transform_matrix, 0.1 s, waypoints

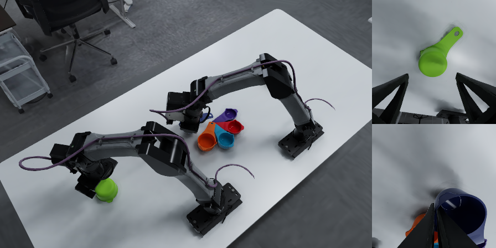R 289 115 50, 12 8 -99, 65 -76 1, 4. L 290 492 85, 0 -1 -100, 40 -91 0, 89. Camera -193 520 1059, 42 -35 -84, -62 -78 1
right matrix: 0.747 0.655 0.117 0.289 0.650 -0.756 0.083 0.115 0.142 0.014 -0.990 0.050; gripper: 0.004
left matrix: 0.914 0.405 -0.004 0.290 0.405 -0.914 -0.007 0.492 -0.006 0.005 -1.000 0.085; gripper: 0.089

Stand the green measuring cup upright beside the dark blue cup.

right matrix: 0.766 0.627 0.142 0.277 0.621 -0.779 0.090 0.118 0.167 0.019 -0.986 0.058; gripper: 0.000
left matrix: 0.917 0.398 0.000 0.291 0.398 -0.917 -0.009 0.492 -0.004 0.008 -1.000 0.086; gripper: 0.090
